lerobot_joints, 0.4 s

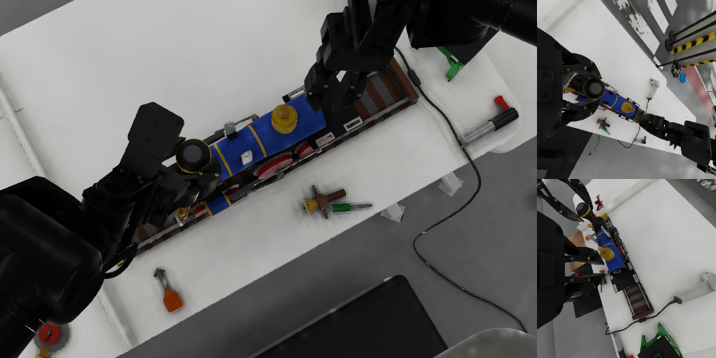R joints -50 -47 58 -83 -162 35 -78, 435 -194 203, -8 26 -96, -48 -86 -19, 22. L joints -72 42 -91 -104 73 43 5, 462 5 203, 28 -51 -81, -88 -48 0, 49. Camera 216 34 1101, 18 -11 -98, -52 -86 0
{"right_j1.pos": -50.4, "right_j2.pos": -46.9, "right_j3.pos": 57.7, "right_j4.pos": -82.7, "right_j5.pos": -162.1, "right_j6.pos": 35.2, "right_j7.pos": -77.7, "right_grip.pos": 23, "left_j1.pos": -72.4, "left_j2.pos": 41.5, "left_j3.pos": -91.0, "left_j4.pos": -103.7, "left_j5.pos": 72.6, "left_j6.pos": 43.2, "left_j7.pos": 4.7, "left_grip.pos": 52}

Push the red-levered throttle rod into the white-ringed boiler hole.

{"right_j1.pos": -52.0, "right_j2.pos": -48.4, "right_j3.pos": 59.5, "right_j4.pos": -74.3, "right_j5.pos": -156.5, "right_j6.pos": 55.5, "right_j7.pos": -72.3, "right_grip.pos": 36, "left_j1.pos": -72.4, "left_j2.pos": 41.5, "left_j3.pos": -91.0, "left_j4.pos": -103.7, "left_j5.pos": 72.6, "left_j6.pos": 43.2, "left_j7.pos": 4.7, "left_grip.pos": 6}
